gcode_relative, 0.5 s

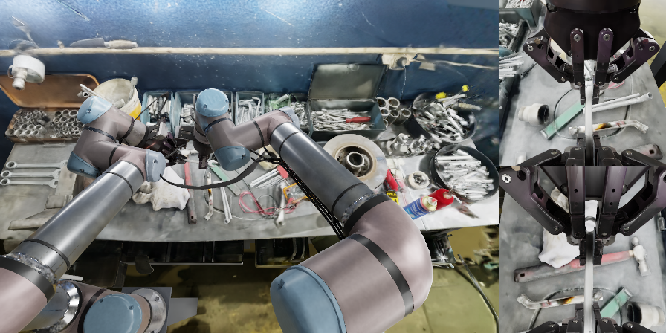R 464 131 192, 0 21 -98, 100 0 0, 11. L 465 203 201, 0 -54 -84, -100 0 0, 10. Camera 52 -14 973, 45 -2 -89, 0 -100 2

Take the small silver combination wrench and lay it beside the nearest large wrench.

T1 G91 G1 X-0.3 Y0.0 Z-0.1 A0.0 B0.0 C0.0 S29.6
T2 G91 G1 X-0.6 Y-0.3 Z-0.3 A0.1 B0.1 C-0.1 S0.1
